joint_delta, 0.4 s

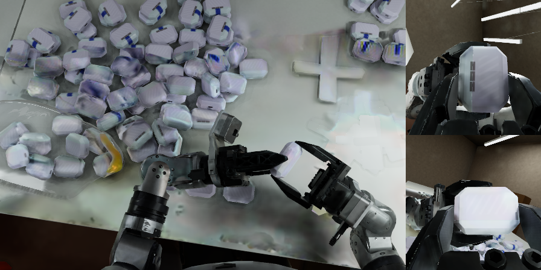R joints 10 -37 13 7 43 -61 53, 193 -124 181, 50 79 35, 71 -61 35, 58. L joints -29 -2 -11 20 -78 71 -38, 197 -116 180, -5 -89 44, -6 45 89, 43. Camera 83 15 732, 28 -2 -96, -8 -100 0

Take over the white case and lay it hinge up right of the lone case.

R500500500500500503500523 L499499499501502498493457
